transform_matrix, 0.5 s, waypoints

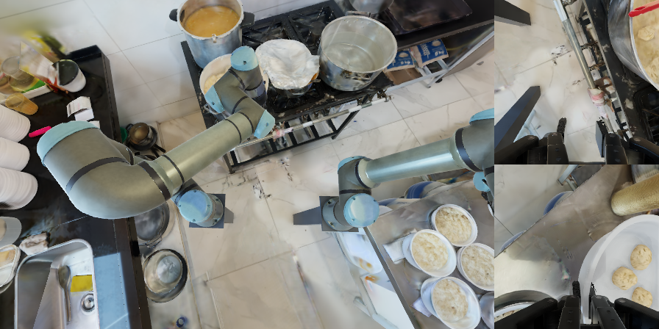R 62 -934 83, -13 -37 -92, -32 -86 39, 9. L 392 52 218, 0 -24 -97, 100 -7 2, 35. Camera -69 90 986, 29 3 -96, 3 -100 -3
right matrix: 0.938 -0.319 -0.133 0.062 -0.346 -0.863 -0.369 -0.934 0.003 0.392 -0.920 0.083; gripper: 0.009
left matrix: 0.067 0.998 0.001 0.392 0.968 -0.065 -0.241 0.052 -0.240 0.017 -0.971 0.218; gripper: 0.035

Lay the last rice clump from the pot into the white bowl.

right matrix: 0.892 -0.416 -0.174 0.028 -0.451 -0.817 -0.358 -0.966 0.007 0.398 -0.917 0.042
left matrix: 0.067 0.998 0.001 0.393 0.969 -0.064 -0.239 0.052 -0.239 0.017 -0.971 0.218
